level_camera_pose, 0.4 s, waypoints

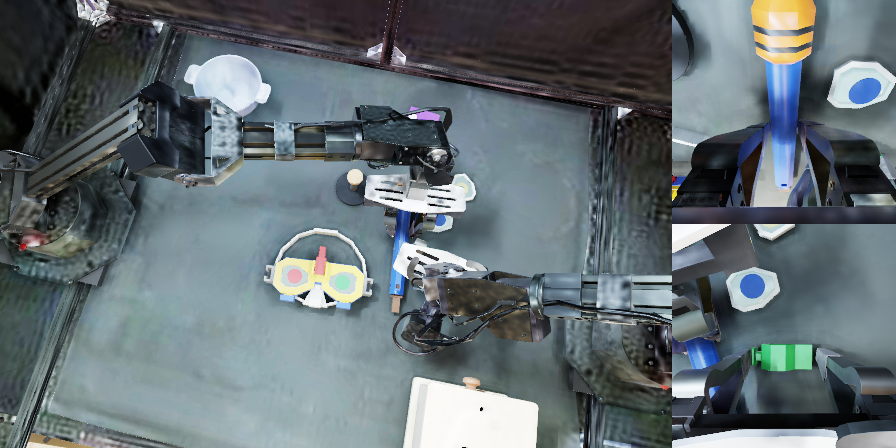R 182 707 132, 16 93 34, 91 0 -42, 59. L 118 707 184, -3 97 -26, 99 -1 -13, 21. Camera 727, 1 96 27, 100 -1 0
R545677283516593534591500458059 L530677296497597474599499487021

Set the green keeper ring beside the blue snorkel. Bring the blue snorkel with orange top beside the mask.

R543669281515593535591501458060 L530677296498597474599498486000
